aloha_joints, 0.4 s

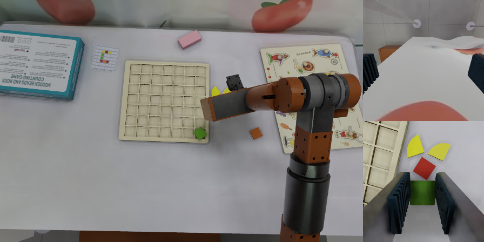R joints 125 -92 -92 -86 3 105 -9, 513 -234 58, 28 7 -96, 23 -97 0, 23. L joints -68 19 -145 130 -125 -103 35, 262 466 350, -1 2 -100, 100 -1 -1, 88. Camera 321 -107 656, 24 -2 -97, -2 -100 2
[-1.187, 0.337, -2.532, 2.262, -2.175, -1.789, 0.609, 1.00, 2.187, -1.605, -1.611, -1.499, 0.053, 1.834, -0.165, 0.26]

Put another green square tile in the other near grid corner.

[-1.187, 0.343, -2.532, 2.253, -2.176, -1.790, 0.613, 1.00, 2.204, -1.925, -1.864, -1.258, -0.032, 1.675, -0.210, 0.22]
